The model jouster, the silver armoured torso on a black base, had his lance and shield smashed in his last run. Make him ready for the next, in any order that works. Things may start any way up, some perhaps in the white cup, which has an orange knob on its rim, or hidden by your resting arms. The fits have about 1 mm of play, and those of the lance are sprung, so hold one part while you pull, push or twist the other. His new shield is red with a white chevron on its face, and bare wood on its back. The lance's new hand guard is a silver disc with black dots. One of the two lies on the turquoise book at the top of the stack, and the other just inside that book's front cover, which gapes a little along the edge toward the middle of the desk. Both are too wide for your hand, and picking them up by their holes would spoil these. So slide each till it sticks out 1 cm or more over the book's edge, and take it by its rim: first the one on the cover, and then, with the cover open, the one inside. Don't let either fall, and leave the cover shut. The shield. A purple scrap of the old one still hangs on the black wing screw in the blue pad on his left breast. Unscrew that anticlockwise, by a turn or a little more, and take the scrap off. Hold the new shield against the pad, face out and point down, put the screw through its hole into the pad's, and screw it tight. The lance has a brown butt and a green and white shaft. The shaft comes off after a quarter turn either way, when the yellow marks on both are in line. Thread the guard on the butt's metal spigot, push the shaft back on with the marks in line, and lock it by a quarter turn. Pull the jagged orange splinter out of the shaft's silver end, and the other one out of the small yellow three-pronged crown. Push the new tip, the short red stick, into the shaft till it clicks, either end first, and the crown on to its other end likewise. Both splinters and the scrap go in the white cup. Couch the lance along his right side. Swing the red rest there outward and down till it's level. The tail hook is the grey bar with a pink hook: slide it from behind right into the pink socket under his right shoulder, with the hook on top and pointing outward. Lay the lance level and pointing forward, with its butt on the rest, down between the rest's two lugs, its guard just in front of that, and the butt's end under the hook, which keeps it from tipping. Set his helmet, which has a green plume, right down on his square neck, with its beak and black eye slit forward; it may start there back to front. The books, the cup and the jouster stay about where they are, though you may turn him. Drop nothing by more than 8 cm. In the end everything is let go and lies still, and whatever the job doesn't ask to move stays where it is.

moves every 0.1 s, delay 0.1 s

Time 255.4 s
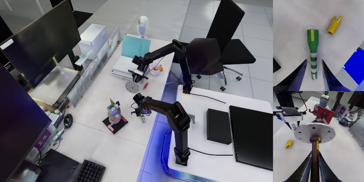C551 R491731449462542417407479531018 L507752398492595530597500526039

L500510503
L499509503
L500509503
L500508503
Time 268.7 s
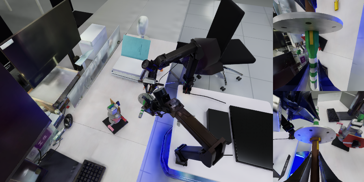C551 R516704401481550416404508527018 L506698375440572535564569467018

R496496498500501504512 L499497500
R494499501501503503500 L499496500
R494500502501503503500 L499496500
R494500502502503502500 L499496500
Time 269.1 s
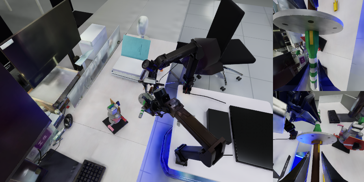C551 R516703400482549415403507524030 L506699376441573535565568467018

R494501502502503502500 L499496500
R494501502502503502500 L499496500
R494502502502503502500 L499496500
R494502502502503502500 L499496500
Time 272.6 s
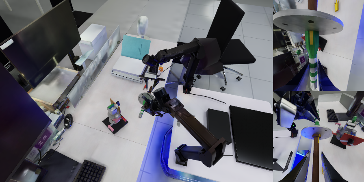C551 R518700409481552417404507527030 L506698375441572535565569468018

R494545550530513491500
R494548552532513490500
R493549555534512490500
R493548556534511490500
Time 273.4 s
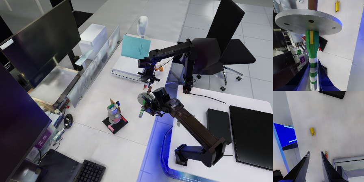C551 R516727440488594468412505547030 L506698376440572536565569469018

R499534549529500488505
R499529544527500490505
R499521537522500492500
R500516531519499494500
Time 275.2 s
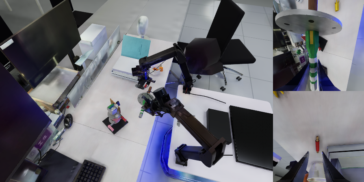C551 R515746463511598514412503547035 L506698375440572535565569468018

R500500506504501500500
R500500506504501500500
R500500506504500500500
R500500506504500500500
R500500506504500500500
R500500506504500500500
R500500506504500500500
R500500506504500500500
R500500506504500500500
R500500504
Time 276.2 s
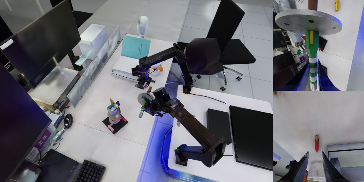C551 R515745464511598516412502547035 L506698375440572535565569468018

R501500502
hold
hold
R502509504
R503518506
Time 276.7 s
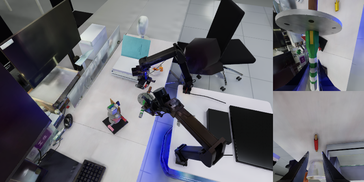C551 R515745464511598517412502547035 L506698375440572535565569468018

R501514505
R499513505501501502500
R499513504
R500511504
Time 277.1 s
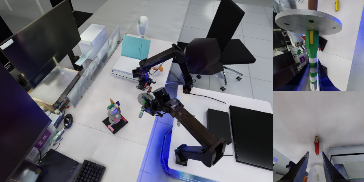C551 R517751466512598518412502547035 L506698375440572535565569468018

R498509504
R499510503
R499510503
R500509503
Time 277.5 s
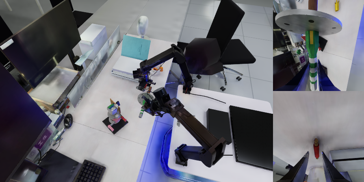C551 R517755467511598518412502548035 L506698375440572535565569468018

R499508503
R499507502
R499505502
R499502502
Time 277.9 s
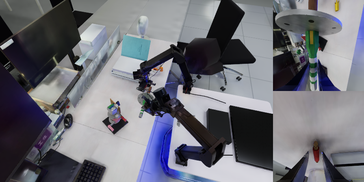C551 R517757467511598518412501548035 L506698375440572535565569468018

R499501501500500501465
R499501501500500500465
R499501501500500500478
R499501500500500500488
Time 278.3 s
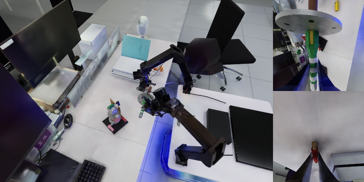C551 R517758467511598518412501548013 L506698375440572535565569468018

R499501500500500500488
R499501501500500501488
R499500501
R499498500
R499498500
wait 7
R500490500 L499502502506495499490
R500479500 L499504504513490499490
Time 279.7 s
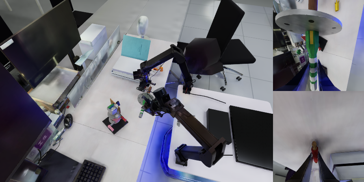C551 R517757467511598518412501548013 L506698375440572535565569469018

R501471492498501499490 L498505506522484499490
R504470484495502498490 L497505508527480498490
R508476466488503498490 L496504509530478498490
R510482450483504498490 L496503509531478497490
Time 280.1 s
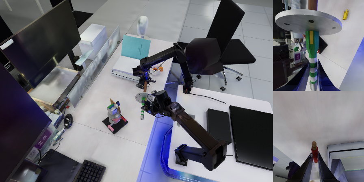C551 R516747464510598514413502549013 L506701377435564540570572499018

R510485441480505497490 L496503508532479496490
R510484441479506497490 L496502508532479496490
R510483442479507495490 L496502508533480495490
R510482442479506494490 L496502508533481495490
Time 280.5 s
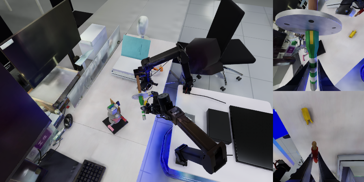C551 R519741444512599491415515551013 L505704379427553543568561541018

R509483444480506493490 L496502508534482494490
R510484446481505492490 L496502508534482494490
R509487452483504491490 L496502508535483494490
R508488457485504492490 L496502507534484494490
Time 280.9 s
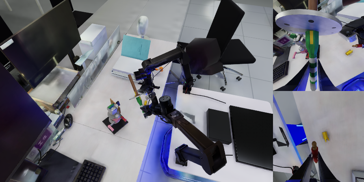C551 R522734424517593468420532550013 L504707382421542545559533573018

R506491467489503493490 L496502507534485494490
R504492473491503495490 L496502507535485494490
R503495480493502496490 L496503506535486493490
R502496484494501496490 L496502506536487493490
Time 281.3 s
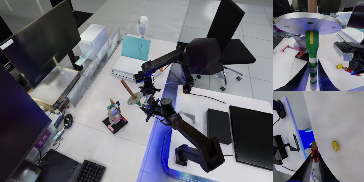C551 R524732414521588457423542548013 L504709384417532545548500588018

R501498490495501498490 L497502506536489493490
R501499494497501498490 L498502506536489493490
R501499496 L498503505535490492490
R500498496 L497503505535491492490
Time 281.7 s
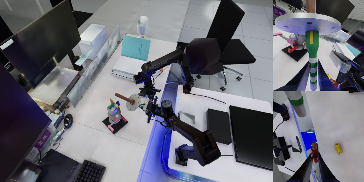C551 R524731411523586454425546548013 L503712387413521544531454583018

R501499496 L497503504534492493490
R501499496 L498502505533493494490
R501499496 L499501503528494495490
R501499496 L500501502523495495490
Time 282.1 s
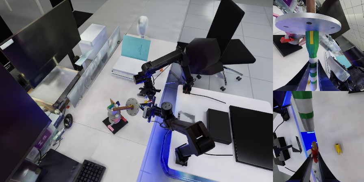C551 R524731411522586454425546548013 L502715390410512542517422561018

R501499497 L500500501516497497490
R501499497 L500501500510498498490
R500499497 L500501499505499499490
R500499497
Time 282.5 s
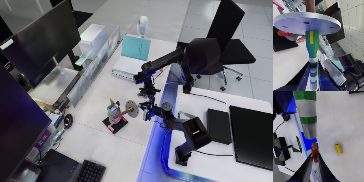C551 R524731411523585453425546548013 L502715390409508540512412546018

R501499498 L501502499
R501500498 L501502499
R501500498 L501502499
R501500498 L501501499
R501500498 L501501499
R501500498 L501501499
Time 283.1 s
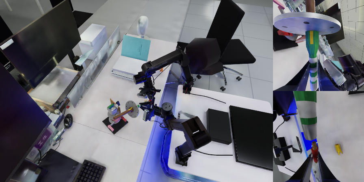C551 R524731411522585453425546548013 L502715390409508540511411544018

R501500498 L501501499
L501501499
L501501499
L501501499
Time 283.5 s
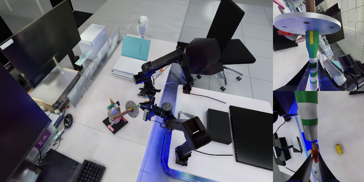C551 R524730410523585452425547547013 L502715390409508540511411544018

hold
hold
hold
hold
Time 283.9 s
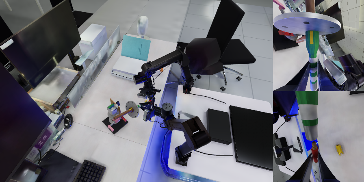C551 R525731410523585452426547547013 L502716390409508540511411544018

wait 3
R501500498
R502499497500502499490
R502499497
hold
R498498498
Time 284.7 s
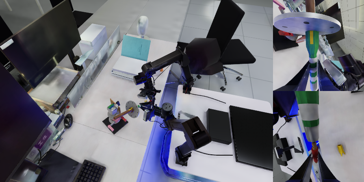C551 R525731409524584452427548549013 L502715390409508540512411544018

R495497497
R495496496
R497498497
R498499497
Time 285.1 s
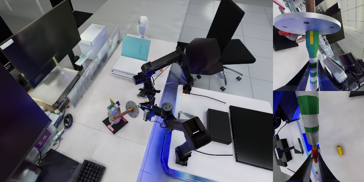C551 R524730408523584452427548549013 L502715390409508540512411544018

R498501498
R498501500
R497500501
R497498502
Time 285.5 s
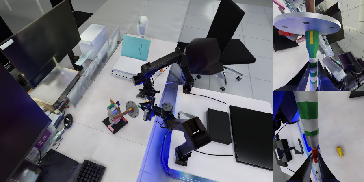C551 R523730407523584452427548549013 L502715390409508540512411544018

R499497502
R500497501
R501497500
R501498499
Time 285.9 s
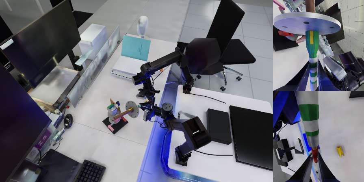C551 R523729407524584452427548549013 L502715390408508539512411544018

R502498498
R501499498
R500501498
R497501500
R496500501
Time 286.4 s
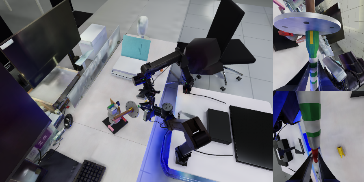C551 R524729407524584452427548549013 L502715390408508539512411544018

R497499501
R497498501
R494496497498500502490 L501502501499501500490
R490494493497500503490 L502504503498502500490
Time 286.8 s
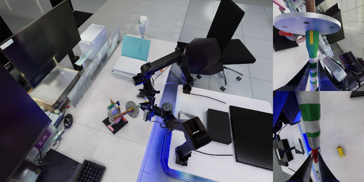C551 R524729407524584452427549549013 L502715390408508539511411544018

R487493490496500505490 L504506506498504499490
R485492489495500506490 L506508509497506498490
R483490487493500508490 L509511513496509498490
R481489485491500509490 L512513516496511497490
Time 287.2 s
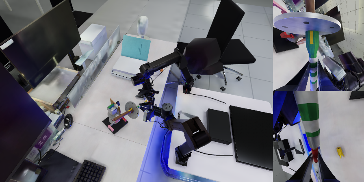C551 R522729406525584452428549549013 L501715389407507537511411544018

R479487484490500511490 L514514519495513497490
R477486482489500512490 L516516521494515496490
R478486482489500511490 L516516521494515496490
R478486483489500511490 L516516521494515496490
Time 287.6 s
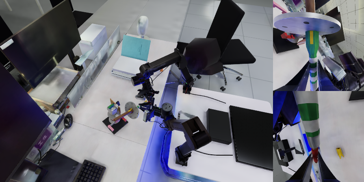C551 R522729406524584452427548549013 L501715388407507536511411544018

R482488486491500509490 L514514519496513497490
R485490489493500508490 L512511517497511497490
R487491491494500507490 L511509515497510498490
R488492491494500506490 L510509514497510498490
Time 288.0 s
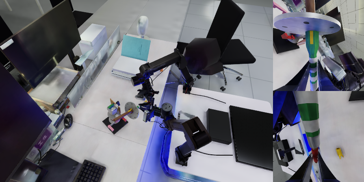C551 R522729406524585452427548549013 L500715388407507536510411545018

R490493493495500505490 L509508513498508498490
R493494495496500504490 L508507511498507499490
R495496497497500503490 L507505509499506499490
R495496497498500502490 L506504508499505499490
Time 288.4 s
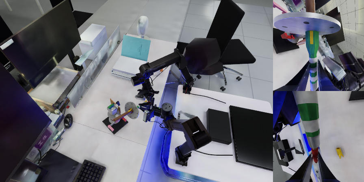C551 R522729406525585453427548549013 L501715388407507536511411544018

R495496497498500503490 L505504508498505499490
R494496497497501503490 L505505508498505499490
R494497497497501503490 L505505508498505499490
R494497496497500504490 L505504507499505499490
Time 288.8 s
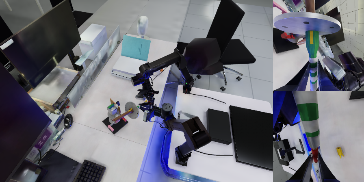C551 R522729406525585453428549549013 L501715388407507536511411544018

R494496496497500504490 L505504508499505499490
R494496497497500504490 L505504508499505499490
R494496497497500504490 L505504508499505499490
R494496497498500504490 L505504508499505499490
R494496497498500503490 L505503508499505499490
R494496497498500503490 L505503507499505499490
R493495496497500504490 L504503506499504499490
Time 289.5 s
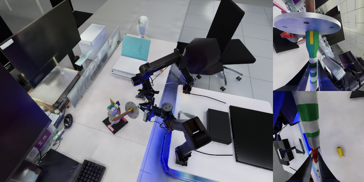C551 R523729406526585453428549549013 L501715389407507537511411545018

R492496495496501505490 L503503505499503499490
R492496495496501505490 L503503505499503499490
R491495495496500505490 L503503505499503499490
R491494495497500505490 L503502505
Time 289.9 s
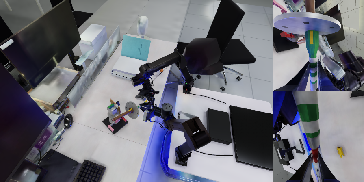C551 R523729406526585453428549549013 L501715389408508538511411545018

R491494495497500504490 L503502505
R491495495496500504490 L503502505500503499490
R492495495496500505490 L503503504499503499490
R491495494496500505490 L503502504499503500490
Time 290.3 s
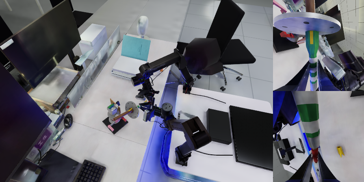C551 R523729406526585454428549550013 L501715389408507538511411545018

R491495494496501505490 L503502504
R491495494496501505490 L503502504
R491495495496500505490 L503501504
R491495494496500505490 L503501504
